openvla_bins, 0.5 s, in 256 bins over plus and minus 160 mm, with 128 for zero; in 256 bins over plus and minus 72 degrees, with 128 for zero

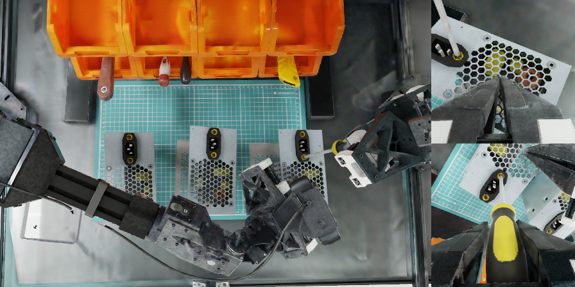R 189 0 524, -27 17 95, -76 57 -32, 25. L 141 75 640, 60 -33 73, 49 87 -2, 0. Camera 806, 2 -16 -99

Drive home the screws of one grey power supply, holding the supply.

127 127 128 114 136 179 0 128 128 128 128 128 128 0
